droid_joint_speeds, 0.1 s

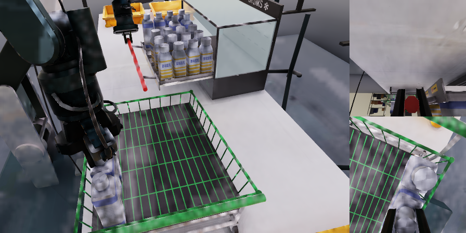R joints -58 -129 106 -110 -106 16 -34, 102 -601 206, 8 -19 -98, -92 -39 0, 26. L joints -1 56 -5 -124 77 67 -26, 204 201 130, 3 -57 -82, 100 6 0, 15. Camera 195 -957 575, 15 76 -63, 98 -21 -3

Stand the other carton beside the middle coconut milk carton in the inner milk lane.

[0.01, 0.02, 0.02, 0.00, 0.01, 0.00, 0.01, 1.00, 0.00, 0.00, 0.00, 0.00, 0.00, 0.00, 0.00, 1.00]
